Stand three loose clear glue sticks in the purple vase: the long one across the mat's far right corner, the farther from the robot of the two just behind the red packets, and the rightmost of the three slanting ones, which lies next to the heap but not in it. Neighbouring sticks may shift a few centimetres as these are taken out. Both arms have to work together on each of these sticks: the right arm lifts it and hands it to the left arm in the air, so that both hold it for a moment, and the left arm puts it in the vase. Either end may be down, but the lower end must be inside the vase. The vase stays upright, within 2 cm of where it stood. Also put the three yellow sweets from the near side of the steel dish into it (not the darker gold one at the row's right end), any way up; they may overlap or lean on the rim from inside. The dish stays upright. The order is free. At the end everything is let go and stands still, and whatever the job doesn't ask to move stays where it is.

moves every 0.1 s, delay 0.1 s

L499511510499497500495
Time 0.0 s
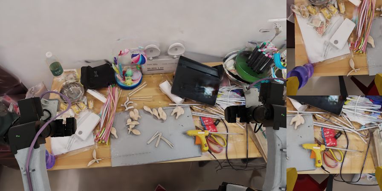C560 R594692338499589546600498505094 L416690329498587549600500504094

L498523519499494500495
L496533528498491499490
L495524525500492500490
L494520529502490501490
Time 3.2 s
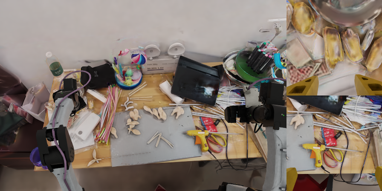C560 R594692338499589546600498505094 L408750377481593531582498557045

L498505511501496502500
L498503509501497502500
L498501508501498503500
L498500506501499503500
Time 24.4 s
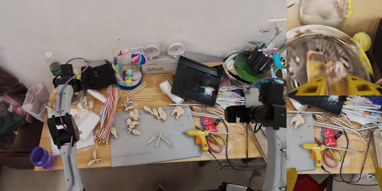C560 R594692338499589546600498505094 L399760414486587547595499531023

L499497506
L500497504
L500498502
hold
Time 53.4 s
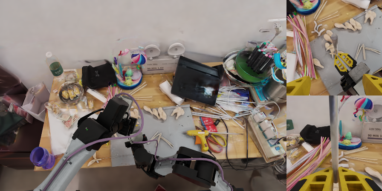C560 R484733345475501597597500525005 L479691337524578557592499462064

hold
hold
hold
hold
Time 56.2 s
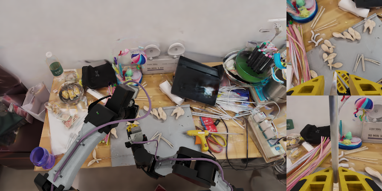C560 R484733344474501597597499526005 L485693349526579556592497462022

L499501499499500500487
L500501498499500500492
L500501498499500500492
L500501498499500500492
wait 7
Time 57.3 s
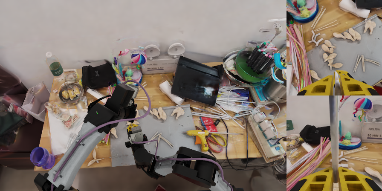C560 R484733344475501597597500525005 L485693350526579556593496462008

R499500500500500499514
R499500500500500499514
R499500500500500500512
R500498501 L501499501
R500497501 L501498503
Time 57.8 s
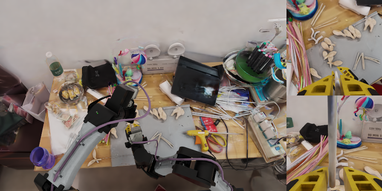C560 R484734344474502597597498526018 L484694349525580555593496462008

R500497501 L501498503
R508497487499501502500 L500491502
R515497474 L498485501
R520498464499500501500 L497481501
R529496474494500501500 L486487496500495501492
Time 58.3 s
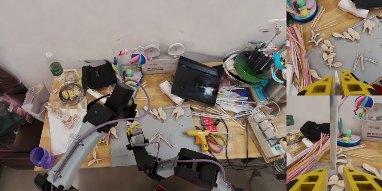C560 R486734340473503596596496527018 L485690349527578556592496462008

R539497488490500500500 L476494493498491502492
R545498499487501498500 L469499491498487503492
R546504504485500496500 L463496489499484502492
R546514506484498493500 L460494487501483501492
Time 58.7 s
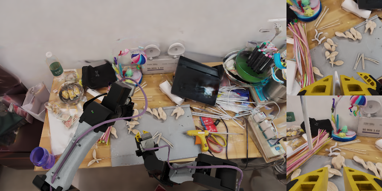C560 R497730334471510595596497529018 L481688348523579556594496466008

R547521505482497490500 L457494486501482501492
R532521502486497492500 L467497490501485501492
R531519501485496492500 L468499491500485502492
R534520500484496492500 L466501491500485502492
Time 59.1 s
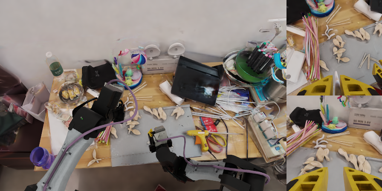C560 R510730337471523593595496531018 L472686345517578560597496478008

R544520500482496491500 L460501489500483502492
R533516501487498493500 L467499490500486502492
R531518499486496493500 L467497489501486501492
R534522498484495491500 L466499489501485502492
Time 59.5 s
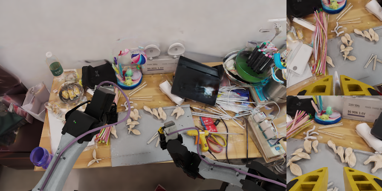C560 R521731339471535589594495533018 L464685343509579561599497489008

R543521498482494490500 L461500488500483502492
R534515498486496492500 L468499489500486502492
R530518496485494491500 L468499489500486502492
R532521495483493490500 L466501488500485502492
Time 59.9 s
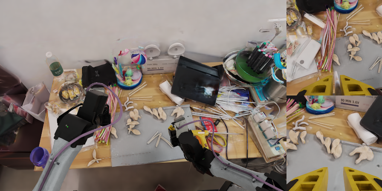C560 R533732341472546584594494535018 L456684340502578562600497500008

R540518497482493490500 L461501487500483502492
R530510498487495493500 L468500488500486502492
R525506497487493493500 L469499488501486502492
R526505498486492493500 L467500487500486502492
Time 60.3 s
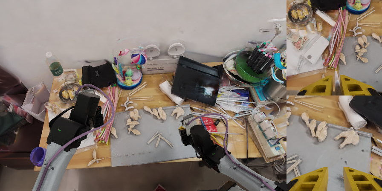C560 R546737342475560576592492538018 L448683338495578562599497511008

R536503501485493493500 L461501486500484502492
R527501501489494495500 L469501487500487502492
R524503498488492495500 L470501487500487503492
R527505497487491494500 L468501487499486503492
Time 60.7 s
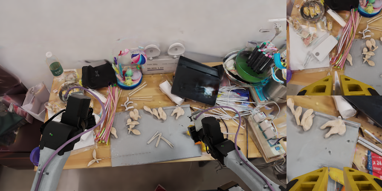C560 R557737344477570568591491540018 L440683335489578562598497522008

R536504500485492494500 L462502486499483503492
R527505500488493495500 L469502487499486502492
R524507497486491495500 L471501485500487502492
R527508496485491495500 L469501484500486502492
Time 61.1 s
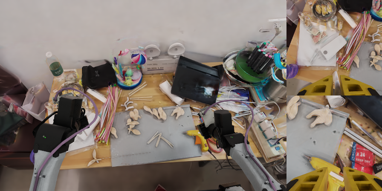C560 R568737345480578559589490544018 L432682333481578560594498533008

R536507499483492494500 L464501483500484503492
R528506498487494495500 L471501486499487503492
R526507496486492496500 L472502485499487503492
R529508495485492496500 L470503484499486502492
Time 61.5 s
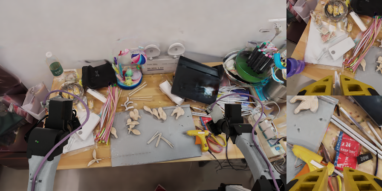C560 R579738347484586549587489548018 L424681330474577558590498543008

R537507498483493495500 L464502482500484502492
R529506497487495496500 L472502484500487502492
R527506494486493496500 L473502483499491502492
R531507493484493496500 L472503483499493502492
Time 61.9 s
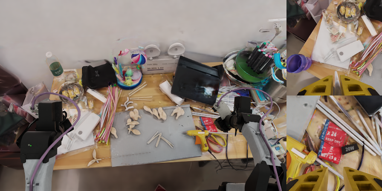C560 R590738349487591539585490552018 L416681327467577555585497553008

R540507497482494495500 L466503480498493502492
R532508495485496496500 L478503485499497502492
R530509491484495495500 L481502487
R532508490482494495500 L479504487
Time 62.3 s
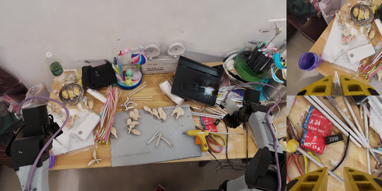C560 R601739351491595529583491555018 L407681321462577552580499560008

R541508494480495494500 L471503485
R533508492484497496500 L481502490
R532513488483496496500 L483501491501505500492
R531517486481495496500 L481502490501505500492
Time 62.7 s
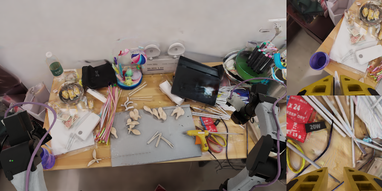C560 R612740353496598519581492559018 L398681316461577550578500562008

R536519491481495495500 L475503487501504500492
R528517490484497496500 L484502491501505501492
R520519486487498498500 L490501495502506501492
R513519487490498500500 L491501496502506501492
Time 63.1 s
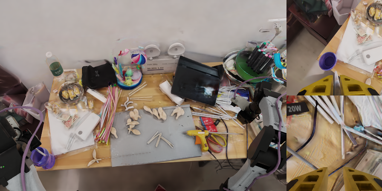C560 R621743354501600508579494562018 L390682311460578549577500564008

R512521490492498501500 L489501495502504501492
R513522491493499501500 L490501495501503501492
R511520493494499501500 L493501498501504501492
R509519493495500501500 L494502499501503501492
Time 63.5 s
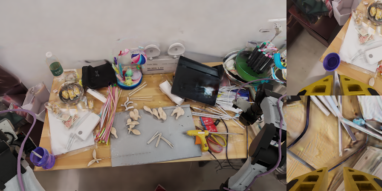C560 R626747353502600505578495563018 L387682309461577550579500561008

R507519492495500502500 L494502499
R506519491494500502500 L493502499
R505521490493500503500 L493503499
R504522489493500503500 L493503500
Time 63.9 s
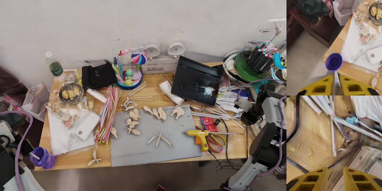C560 R628748354503600506578493563018 L385682308462577551580500561008

R502519489493500503500 L495503501
R500516489494500503500 L497503502
R498514489493500503500 L498502502
R498514489493500503500 L498502502
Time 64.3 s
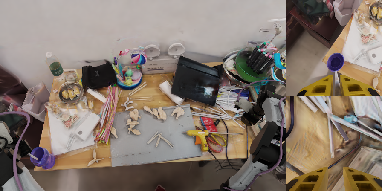C560 R630750354503600506577493563018 L384682307462577551580500560008

R498514488493500503500 L498502502
R498514488493500503500 L498502502
R498512489494500503500 L498503502
R498508490495500502500 L499502501
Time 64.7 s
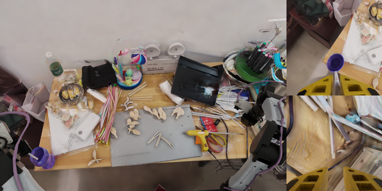C560 R630752353502600504577496563018 L384682307462577551580500560008

R498503493497500501500
R498500496
R499500498
hold
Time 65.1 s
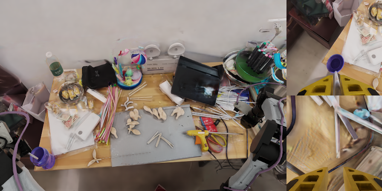C560 R629754351501600501578499563018 L384683308462577552580500560008

hold
hold
R501505500 L493503508499500499492
R502511500 L486505517498499498492
R503516501 L480508525497499497492
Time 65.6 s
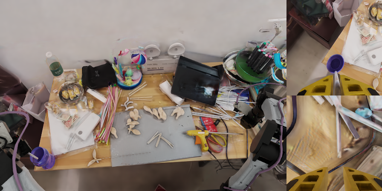C560 R629755350501600499578500563018 L383683308463577551580499560008

R505518503 L476507529498498497492
R506517505 L481512523
R506515506 L486518517500497501492
R506512507503500499500 L493528509500497501492
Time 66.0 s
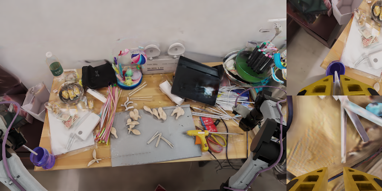C560 R629760349500600498578501563018 L376689316467581549580497559008

R505510507 L497536504
R505509506 L498537501501498503492
R503509505 L498533501503498504492
R503507505 L496517503504498505492
